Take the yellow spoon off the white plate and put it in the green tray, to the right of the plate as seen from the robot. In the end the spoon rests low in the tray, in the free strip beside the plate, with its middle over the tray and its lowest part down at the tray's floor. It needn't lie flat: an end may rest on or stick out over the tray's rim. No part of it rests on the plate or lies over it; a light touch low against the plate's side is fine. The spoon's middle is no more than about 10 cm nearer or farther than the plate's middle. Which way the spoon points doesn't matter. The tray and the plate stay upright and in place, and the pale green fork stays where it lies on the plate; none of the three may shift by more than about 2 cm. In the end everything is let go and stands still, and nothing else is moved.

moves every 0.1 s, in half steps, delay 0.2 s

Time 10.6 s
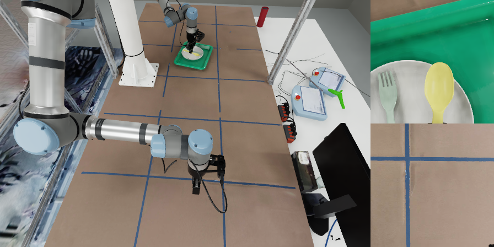C555 R511705315499600492494492401087 L512736591501600500446500416014

L491502455500480502490
L491502457500482500490
L491502457500482500490
L491502455502482500490
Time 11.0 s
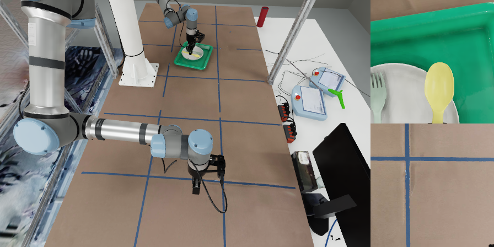C555 R511705315499600492494492401087 L512736587500600500452500412014

L491502455502480500490
L491502457502482500490
L491508459500482500490
L493512458500484500490
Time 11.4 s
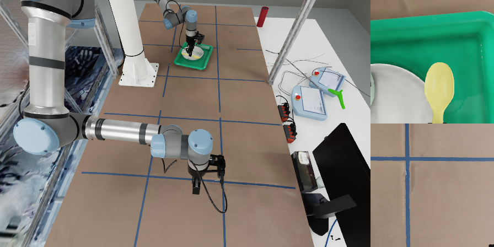C555 R511705315499600492494492401087 L511735580500600500460500409014

L493514460500484502490
L493516462500484502490
L494514468500486502490
L494518476500490500490
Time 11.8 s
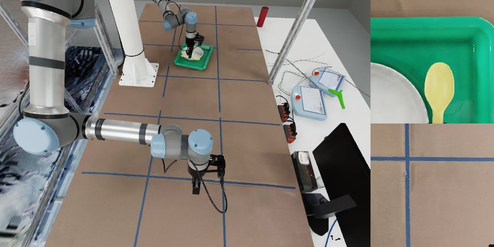C555 R511705315499600492494492401087 L510736576500600500465500406014

L493520482
L495524486
L495524488
L495524490
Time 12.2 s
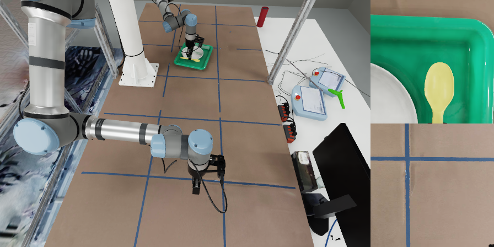C555 R511705315499600492494492401087 L510738572500600499471500404014

L495522492
L495520492
L496520494
L496518494
